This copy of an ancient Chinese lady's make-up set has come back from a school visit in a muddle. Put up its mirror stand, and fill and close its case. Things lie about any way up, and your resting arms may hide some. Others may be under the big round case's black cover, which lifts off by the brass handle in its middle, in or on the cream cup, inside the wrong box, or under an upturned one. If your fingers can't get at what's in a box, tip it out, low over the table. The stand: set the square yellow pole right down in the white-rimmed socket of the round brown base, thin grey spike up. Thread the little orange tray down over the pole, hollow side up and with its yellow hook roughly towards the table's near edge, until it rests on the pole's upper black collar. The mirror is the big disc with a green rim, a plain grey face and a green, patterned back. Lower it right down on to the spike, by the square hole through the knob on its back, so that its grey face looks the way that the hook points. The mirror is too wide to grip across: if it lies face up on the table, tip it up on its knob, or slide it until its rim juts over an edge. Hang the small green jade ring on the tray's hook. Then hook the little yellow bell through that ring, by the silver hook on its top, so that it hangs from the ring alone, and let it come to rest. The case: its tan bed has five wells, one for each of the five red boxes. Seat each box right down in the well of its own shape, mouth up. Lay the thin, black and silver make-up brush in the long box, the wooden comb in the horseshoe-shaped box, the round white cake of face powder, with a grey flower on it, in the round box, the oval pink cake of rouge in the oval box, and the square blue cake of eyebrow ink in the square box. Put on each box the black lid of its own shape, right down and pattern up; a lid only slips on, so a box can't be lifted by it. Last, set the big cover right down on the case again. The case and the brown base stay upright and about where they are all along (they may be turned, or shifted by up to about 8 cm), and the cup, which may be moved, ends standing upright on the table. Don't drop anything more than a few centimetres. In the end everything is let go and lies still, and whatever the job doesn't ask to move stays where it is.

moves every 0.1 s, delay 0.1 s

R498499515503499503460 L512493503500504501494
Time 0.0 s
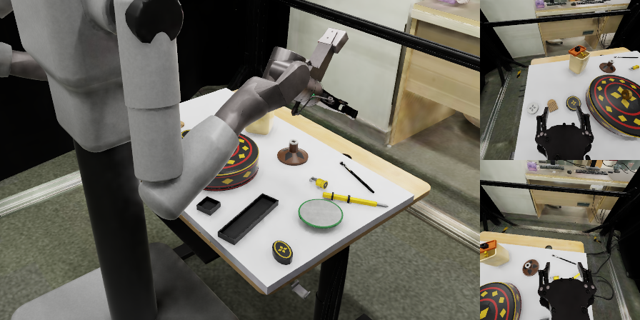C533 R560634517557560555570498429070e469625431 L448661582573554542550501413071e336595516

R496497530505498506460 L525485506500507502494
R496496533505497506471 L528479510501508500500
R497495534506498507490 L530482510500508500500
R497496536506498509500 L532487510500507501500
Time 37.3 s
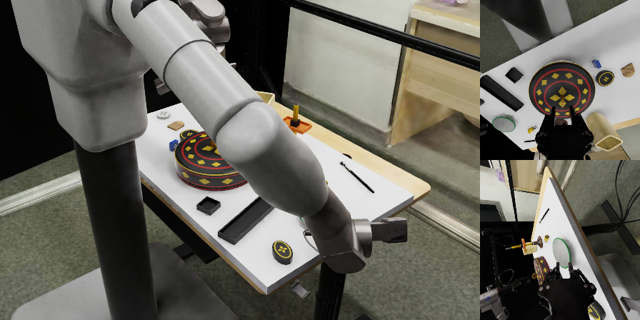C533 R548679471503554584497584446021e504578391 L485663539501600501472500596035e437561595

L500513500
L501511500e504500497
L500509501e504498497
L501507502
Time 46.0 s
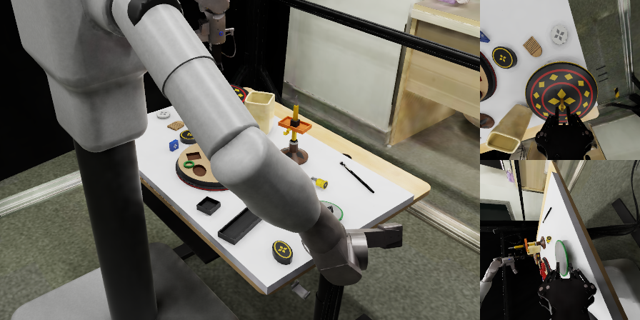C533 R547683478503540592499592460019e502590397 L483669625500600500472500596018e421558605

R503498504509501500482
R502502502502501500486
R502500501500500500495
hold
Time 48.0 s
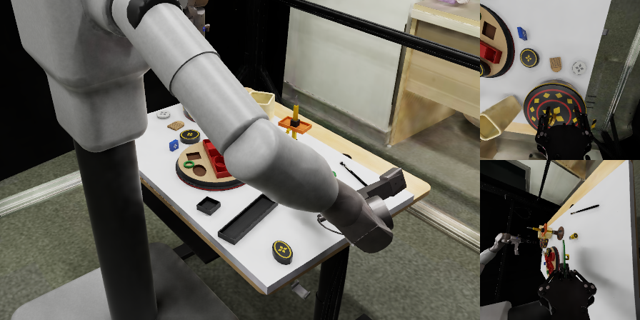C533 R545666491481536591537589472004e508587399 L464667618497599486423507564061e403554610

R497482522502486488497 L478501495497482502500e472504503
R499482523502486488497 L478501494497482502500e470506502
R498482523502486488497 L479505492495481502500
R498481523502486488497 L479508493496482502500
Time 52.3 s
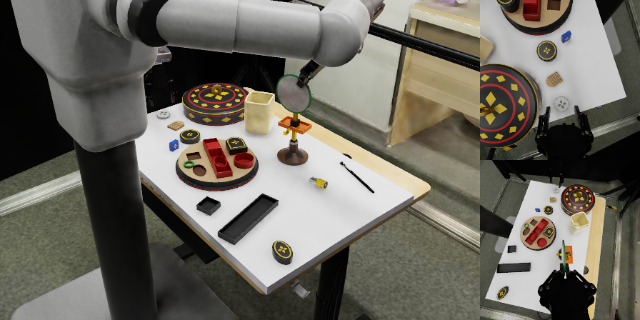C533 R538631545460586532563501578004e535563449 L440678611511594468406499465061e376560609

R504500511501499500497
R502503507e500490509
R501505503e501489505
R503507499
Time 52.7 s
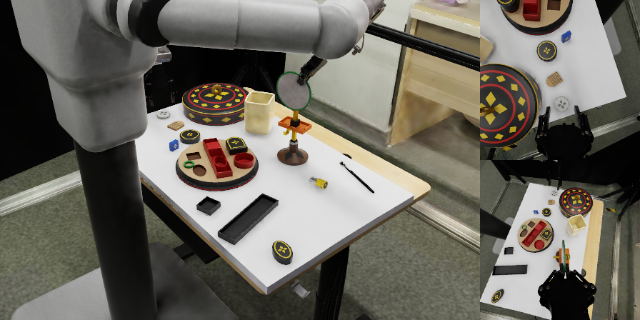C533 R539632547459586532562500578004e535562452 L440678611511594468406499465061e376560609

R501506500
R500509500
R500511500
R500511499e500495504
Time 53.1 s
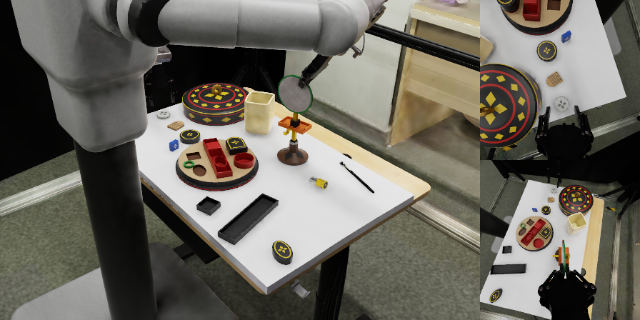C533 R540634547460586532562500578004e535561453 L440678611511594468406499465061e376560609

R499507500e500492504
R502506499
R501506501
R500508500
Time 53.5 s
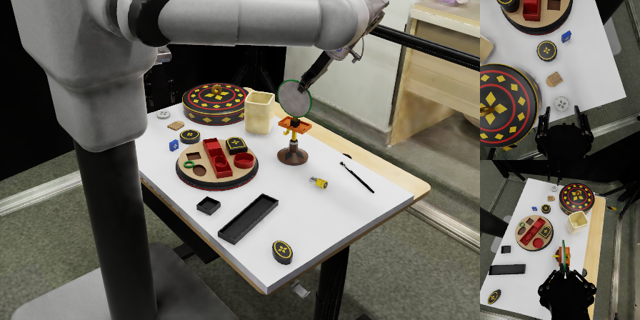C533 R540637548460586532562500578004e535560454 L440678611511594468406499465061e376560609

R500509499
R500506499
R500505499e500496502
R500505498e500496502
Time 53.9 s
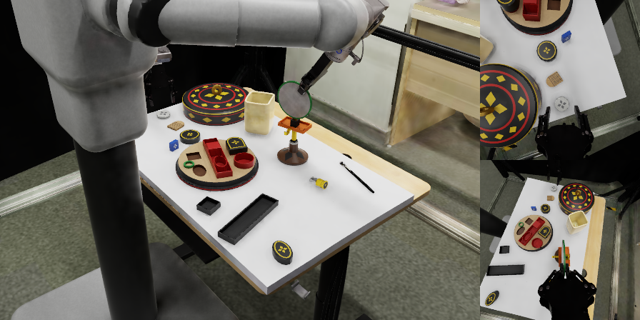C533 R539638548459585533562500578004e535560454 L440678611511594468406499465061e376560609

R502503498
hold
hold
hold
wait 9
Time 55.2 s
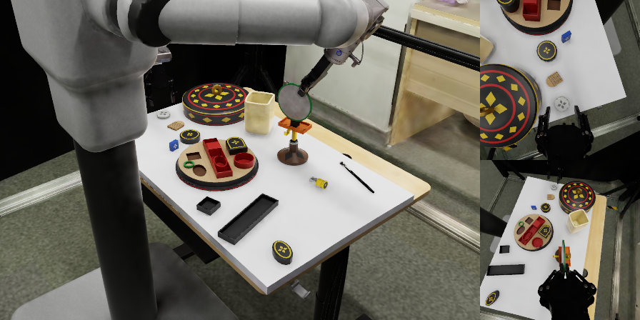C533 R540639547460586532562500578004e535559455 L440678611511594468406499465061e376560609

hold
hold
hold
hold
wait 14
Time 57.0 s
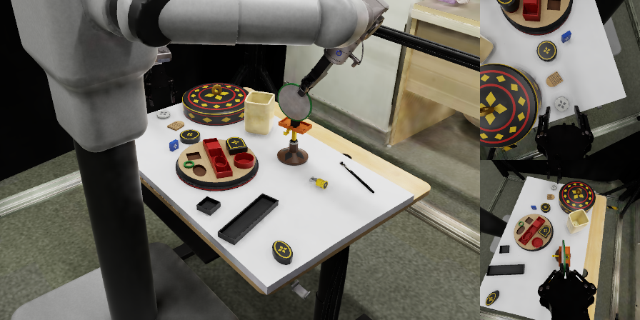C533 R540639547460586532562500578004e535559455 L440678611511594468406499465061e376560609

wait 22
R500500500500500500521
R500500500500500500521
R500500500500500500516
R500500500
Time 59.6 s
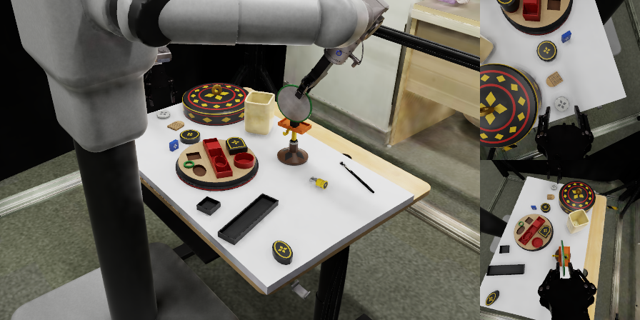C533 R540639547460586532562500578023e535559455 L440678611511594468406499465061e376560609

hold
hold
hold
R502494498
R505489496
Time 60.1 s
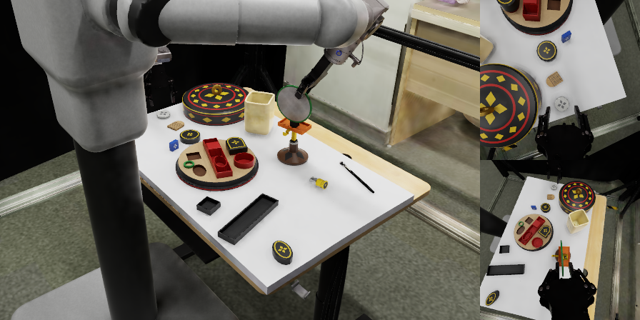C533 R540639547460586532562501578023e535559455 L440678611511594468406499465061e376560609

R507485496
R506484497
R503490499
R501496500
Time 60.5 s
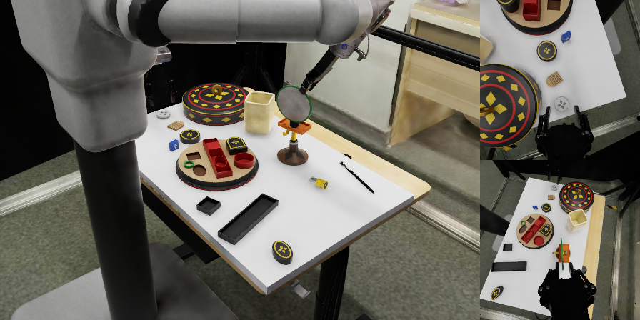C533 R542634545460586532563500578023e536557453 L440678611511594468406499465061e376560609

Re500495501
Re500495501
hold
R498498502
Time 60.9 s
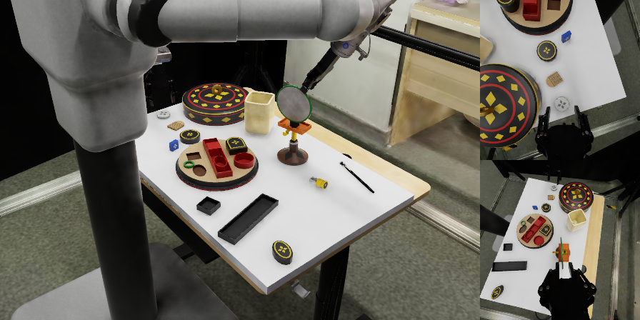C533 R543634545460586532563501578023e536556453 L440678611511594468406499465061e376560609

R498499502
hold
hold
hold
R491486495499499499520
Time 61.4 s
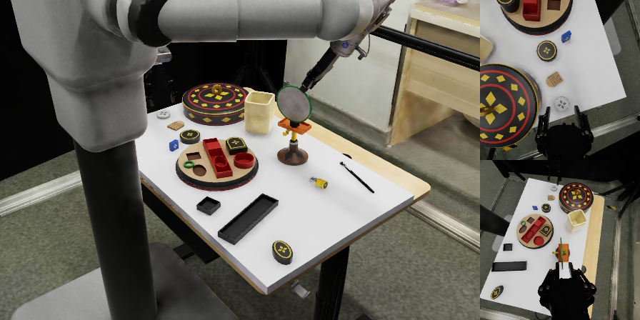C533 R542634545460586532563500578023e536555452 L440678611511594468406499465061e376560609

R484472490498498498520
R476473492499497497512
R470482495500497497500
R469489495499497498500
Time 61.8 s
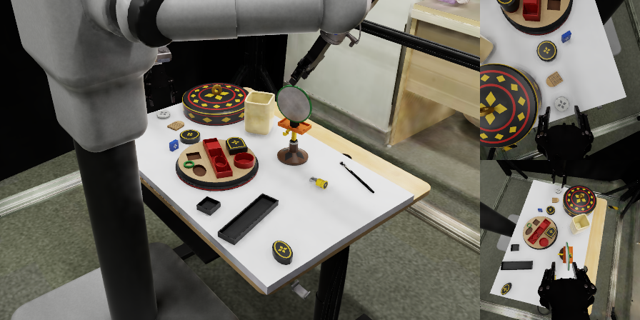C533 R533625542462588529560500580043e536550448 L440678611511594468406499465061e376560609

R470491495499498498500
R468491495499498498500e499486493
R465490495499497498500e499486494
R479493496
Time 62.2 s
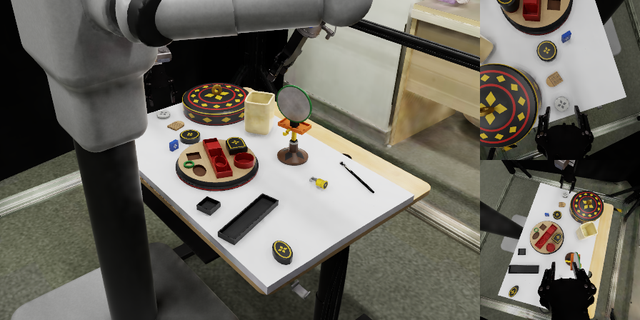C533 R519622541463589526558500581043e536546445 L440678611511594468406499465061e376560609

R477496496500498498500
R470498496
R462497495499498498500
R477497496
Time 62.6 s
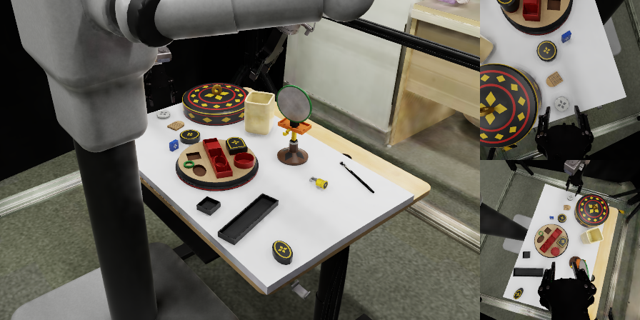C533 R508621539465591525557500582043e535545444 L440678611511594468406499465061e376560609

R476499497500497499500
R470503497499498498500
R462504495499497498500
R475503496
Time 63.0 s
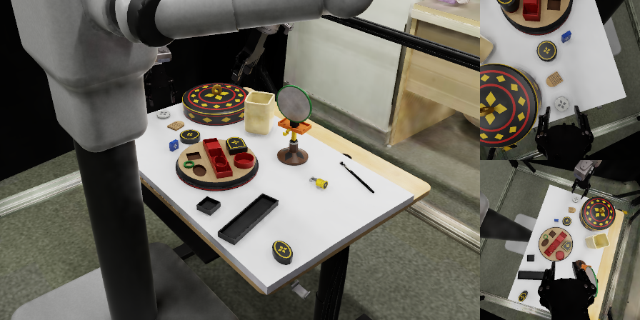C533 R497622538468592523555499583043e535544445 L440678611511594468406499465061e376560609

R477509496499498500500
R473515496498499499500
R465519494498497499500
R477512496
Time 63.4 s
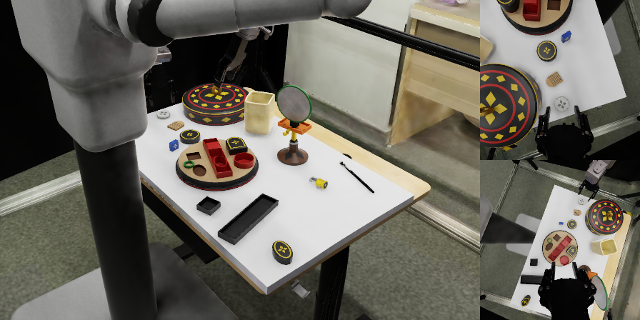C533 R487627537469593521553499585043e535546449 L440678611511594468406499465061e376560609

R483517496499498499500
R484526498499499498500
R478533494498497499500e500524515
R486521495e500518508
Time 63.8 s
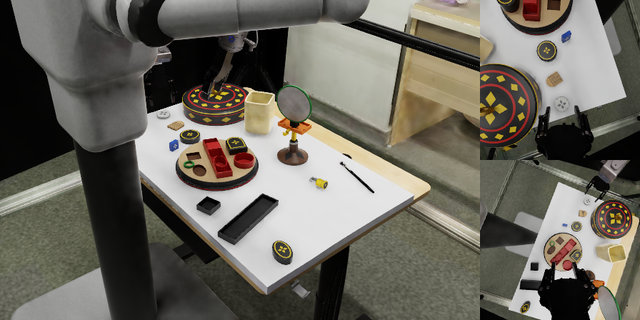C533 R481636536471594520551498586043e535551454 L440678611511594468406499465061e376560609

R487521496498499500500
R488528499499499498500
R485534496498498499500
R486535496498497499500
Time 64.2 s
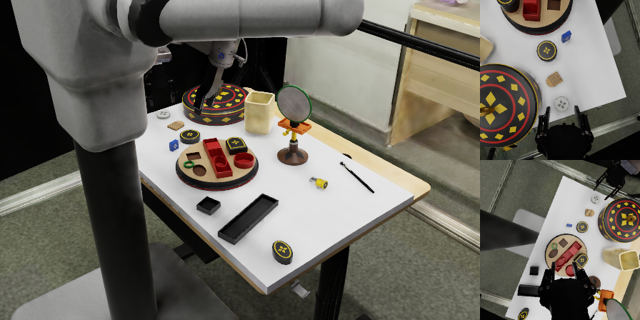C533 R476646535472594518549498587043e535557459 L440678611511594468406499465061e376560609

R486535497498497498500
R489524497498498499500
R491522497498498498500e495518510
R492526499498498497500e493520512
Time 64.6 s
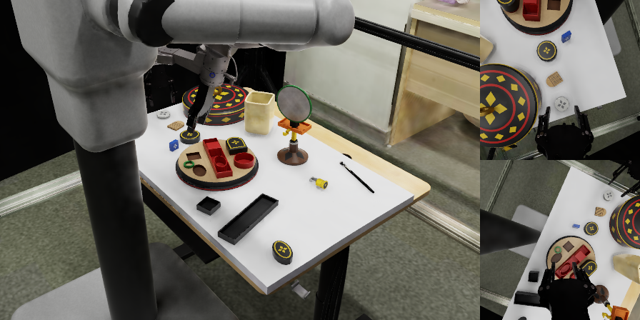C533 R473657535475596515546498589043e533564465 L440678611511594468406499465061e376560609

R487526497497498498500
R490522497498498498500
R494513498
R496512498498498498500
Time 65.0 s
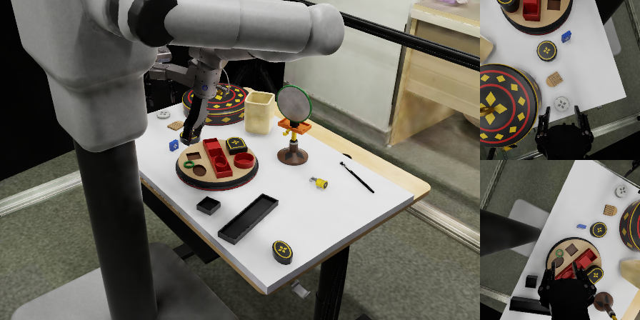C533 R468665534477597512544499590043e530569469 L440678611511594468406499465061e376560609

R497512500498498497500
R496510499
R497509499499498499500
R498509499499498498500
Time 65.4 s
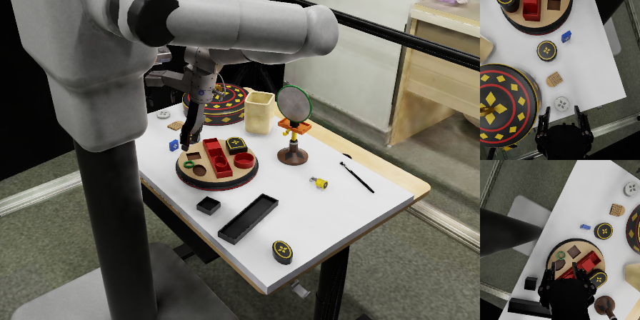C533 R467669534480597510541500591043e529571473 L440678611511594468406499465061e376560609

R497508499498498498500
R498505499
R498505499499499498500
R498507499499499498500
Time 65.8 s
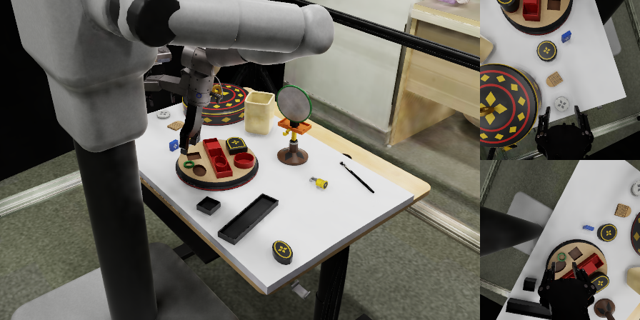C533 R467671534482598507539500592043e528571475 L440678611511594468406499465062e376560609

R497507499499498499500
R499504499
hold
hold
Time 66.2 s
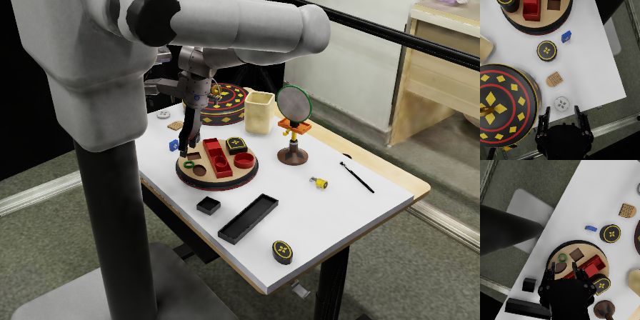C533 R466673533483598507537500593043e527572477 L440678611511594468406499465062e376560609

hold
R500509500
R500516500
R500516499
R499513499
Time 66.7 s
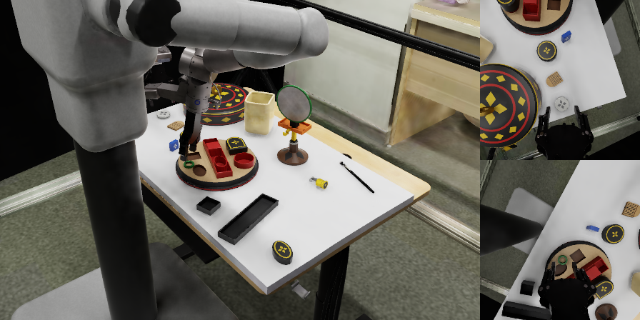C533 R466677533483598506537500593043e526574477 L440678611511594468406499465062e376560609

R499511499
R499509499
R500508500
R500508500
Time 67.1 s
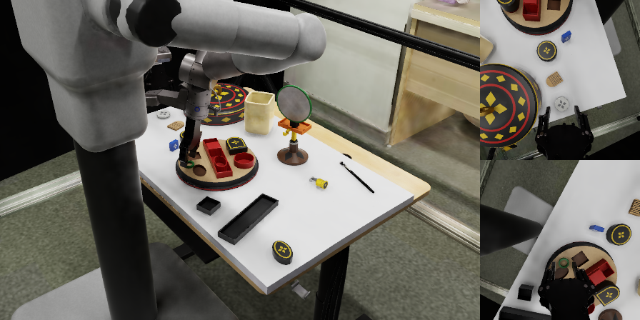C533 R466681533483598506537501593043e525576478 L440678611511594468406499465062e376560609

R500505500
R500505500
R500506501
R500505500
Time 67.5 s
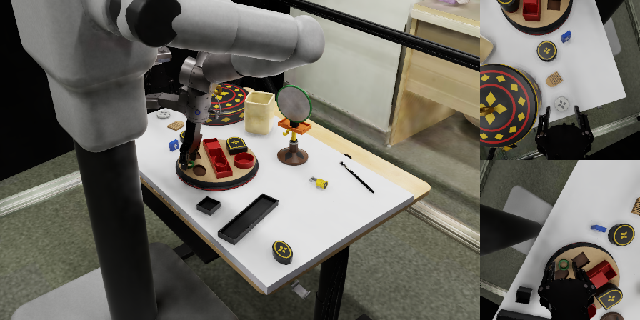C533 R466683533483598506537501593043e524577478 L440678611511594468406499465062e376560609

R500502500
R500502500500501499460
R500502499500501499460
R499501498499500500471
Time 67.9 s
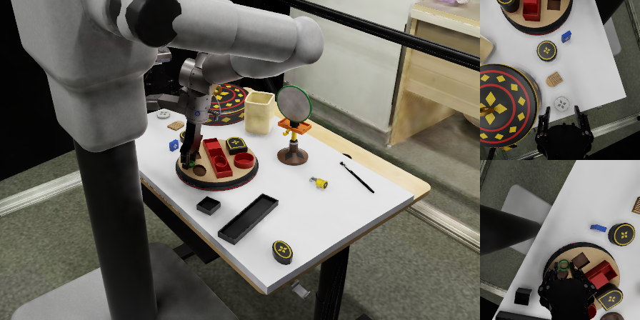C533 R466684534484599507538500592028e524578478 L440678611511594468406499465062e376560609

R499501499500500501473
R499501499500500500473
R500501498500500500473
hold
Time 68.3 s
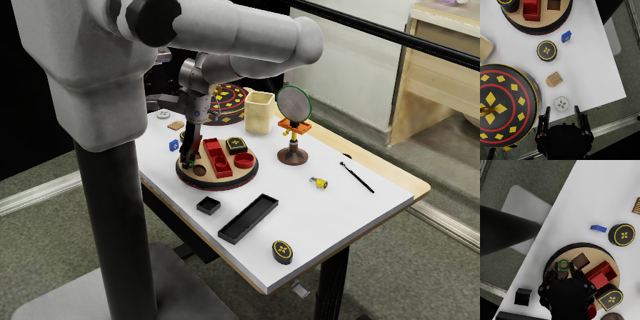C533 R466684534484598507538500593028e525577476 L440678611511594468406499465062e376560609

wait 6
R502487499501502500490
R504473500502503501490
R510470506509508502490
R516477508513513502490
R516482502513514504490
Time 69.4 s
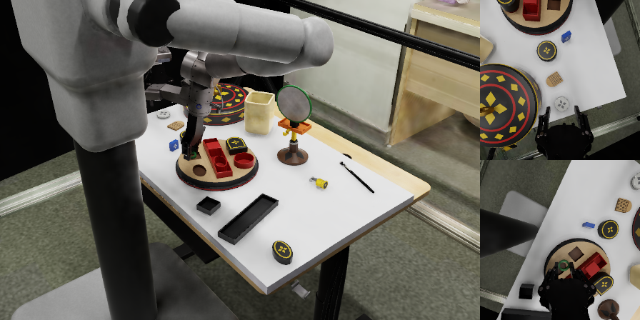C533 R470675534484597519548491587028e529577467 L440678611511594468406499465062e376560609

R514483502513514505490
R516485502513514504490
R517486502513514504490
R518487502513514504490
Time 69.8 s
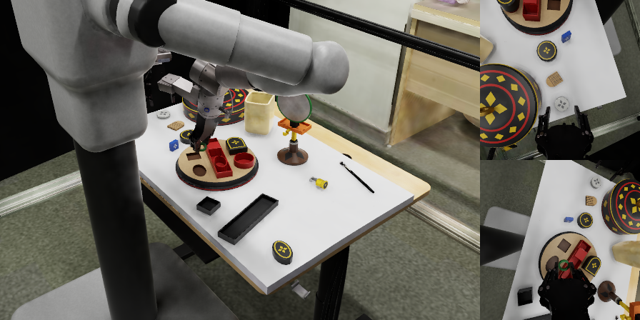C533 R476669535484590540565479573028e531579448 L440678611511594468406499465062e376560609

R520488502513514504490
R520489502513514504490
R521489502512515503490
R521491502512514504490
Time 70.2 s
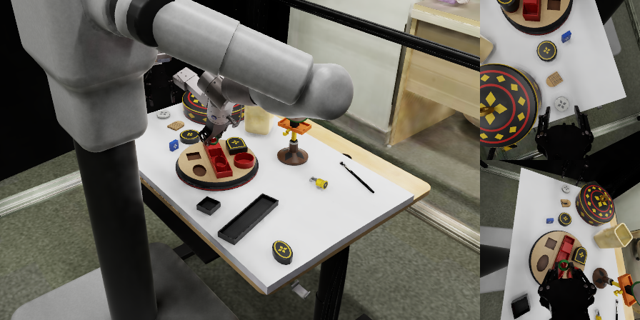C533 R485664536491580559579470553028e529581432 L440678611511594468406499465062e376560609

R520492502513514504490
R524496501513515503490e488508472
R522499501513514503490e487509477
R524501500512514503490
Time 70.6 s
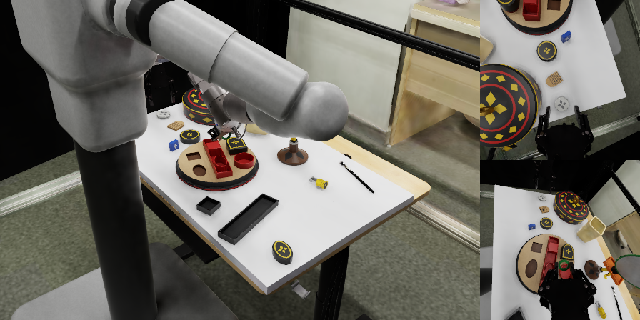C533 R493662537500566575589466530028e525584422 L440678611511594468406499465062e376560609

R524501500512514504490
R525501501512514504490
R525502501512514503490
R525502501512515503490
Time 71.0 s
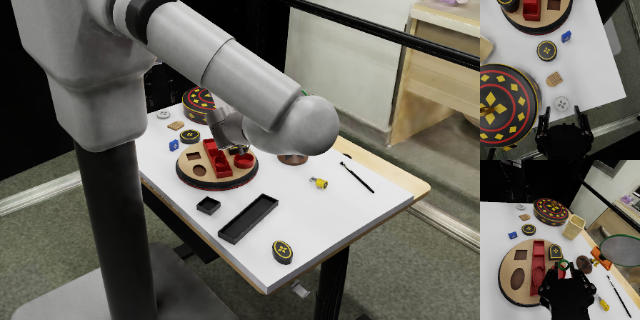C533 R503662537513552585595468505028e521587418 L440678611511594468406499465062e376560609

R523502502512514503490
R523502502513514503490
R523502502513514503490
R522503502512514503490
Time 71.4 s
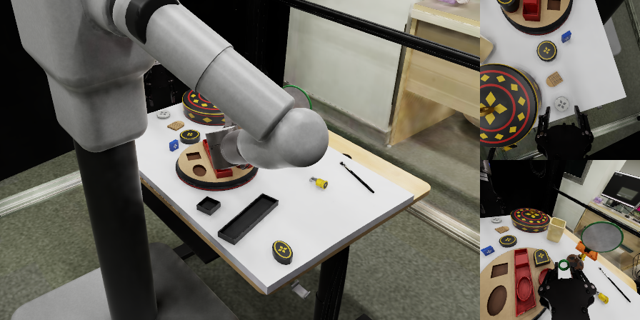C533 R512662537529536589594474479028e518593418 L440678611511594468406499465062e376560609

R521502503512513503490
R513501503507508502490
R512501502507508502490e489514503
R515499503510510502490e487517505
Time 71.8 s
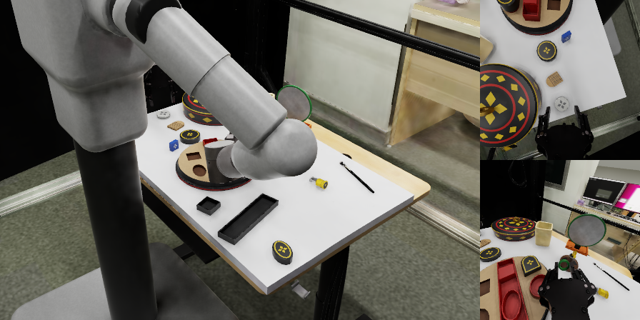C533 R519662538541525588591482463028e514599420 L440678611511594468406499465062e376560609

R511502501508509502490
R509501502508508502490
R509499502508509502490
R509500502508509501490
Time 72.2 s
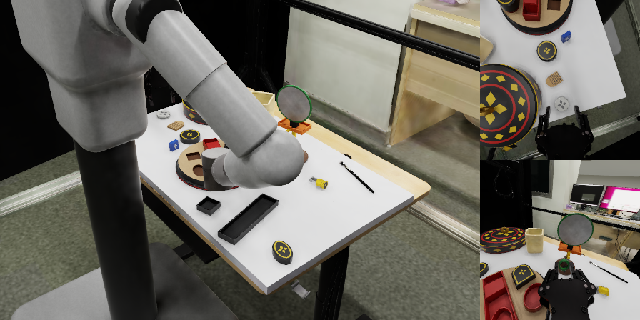C533 R523663537552517584586490449028e510604422 L440678611511594468406499465062e376560609

R506499503506505501490
R507500502506507502490
R510499502509510502490
R506500503509509502490
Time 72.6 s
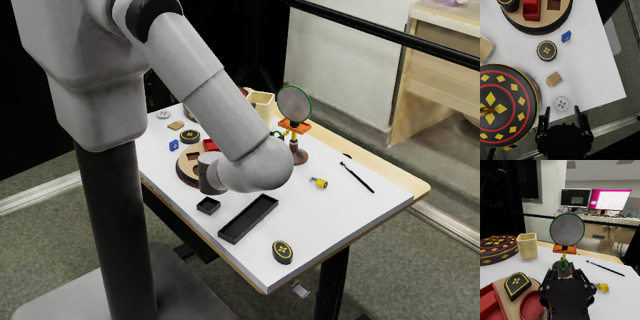C533 R525663538560509579580498440028e507608425 L440678611511594468406499465062e376560609

R504500502504505501490
R502499502
R503498501
R503498501
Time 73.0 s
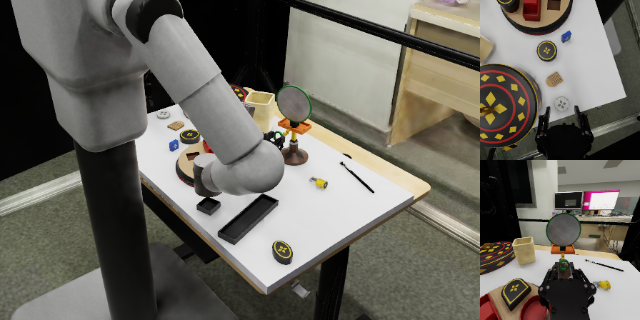C533 R526664538564508577577500436028e504611428 L440678611511594468406499465062e376560609

R503497502
R503497502
R502498501
R501498501
R501498501
R501498502
R501498502
R501498501
R502498501
R502498501
R501498501
R501498501
R505500505502499499490
R509501509503498499490
R511501511
R510499511
R507498508
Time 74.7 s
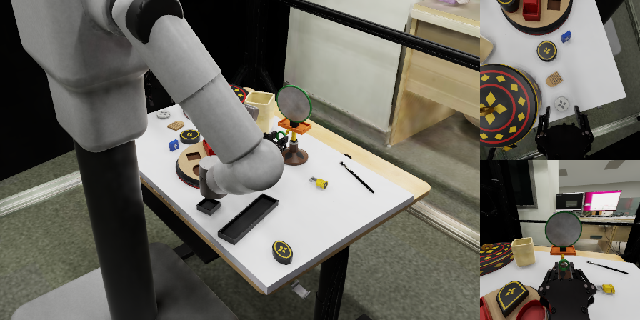C533 R528665541562506578578501438028e504612430 L440678611511594468406499465062e376560609

R507498506
R507499507
R506498507
R504500505
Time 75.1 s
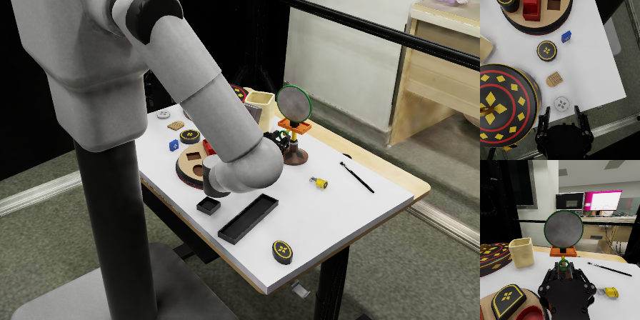C533 R530666542562506578578501438028e504612432 L440678611511594468406499465062e376560609

R503503503
R503503503
R502502502
R502501501
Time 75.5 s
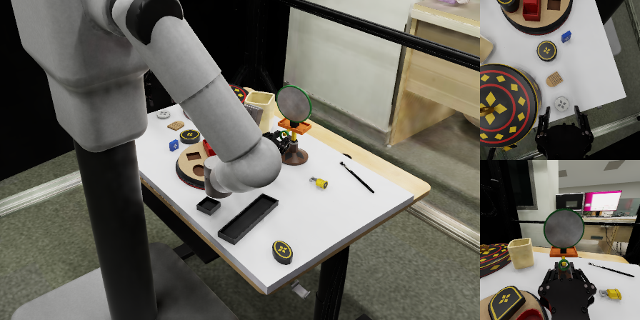C533 R530667543562505578578501438028e504613433 L440678611511594468406499465062e376560609

hold
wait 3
R501499501501500500514
R501499501501500500511
R501499500500500500509
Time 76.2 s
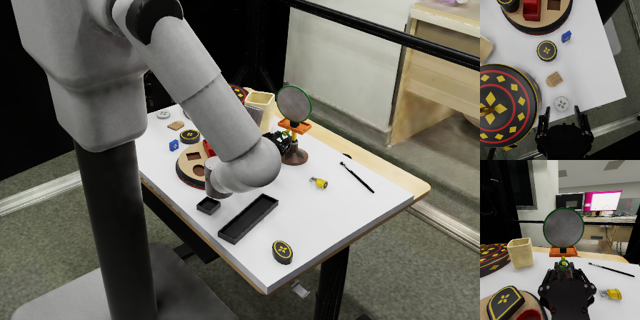C533 R531667543562505578578502438037e504613433 L440678611511594468406499465062e376560609

R500499501
hold
hold
hold
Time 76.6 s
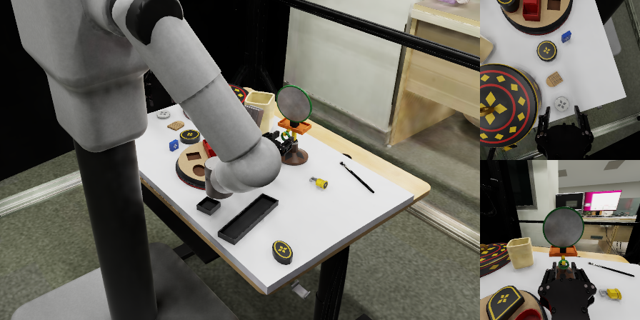C533 R531667543562505578578501438038e504613433 L440678611511594468406499465062e376560609

R497499497
R495498494
R494500492
R496501494
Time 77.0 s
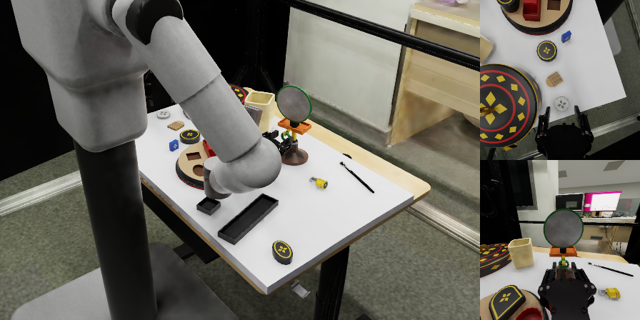C533 R530667542562505578578501438038e504613432 L440678611511594468406499465062e376560609

R496501495
R495501494
R494501493
R494501492
